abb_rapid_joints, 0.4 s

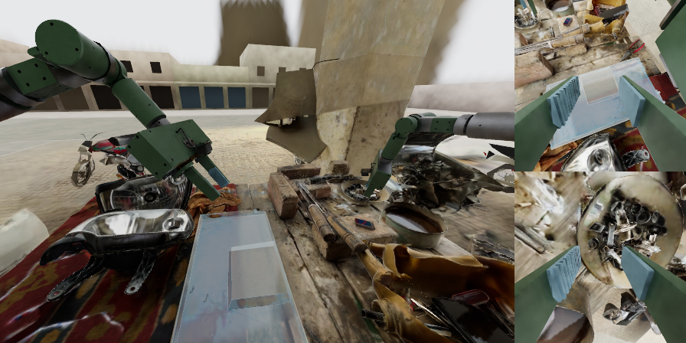R joints 33 63 -48 -58 124 68 -40, 728 -465 76, 28 -4 -96, 81 -53 26, 48. L joints -34 63 -9 -95 -140 73 23, 442 81 251, -12 -63 -76, -99 17 1, 48. Torso joints 466. Base. Camera 132 -3 430, 91 0 -42, 0 -100 0
T_ROB_R: MoveAbsJ [33.4,63.5,-47.7,-57.7,124.3,68.3,-40.0], vmax, fine, tool0;
T_ROB_R: g_MoveTo 47.7;
T_ROB_L: MoveAbsJ [-34.5,62.6,-8.8,-95.5,-140.4,72.6,22.7], vmax, fine, tool0;
T_ROB_L: g_MoveTo 48.0;
Set_torso [466.1];
Set_base [0.0,0.0,0.0];

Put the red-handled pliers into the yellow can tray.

T_ROB_R: g_MoveTo 47.1;
T_ROB_L: g_MoveTo 47.4;
Set_base [-20.3,0.0,0.0];
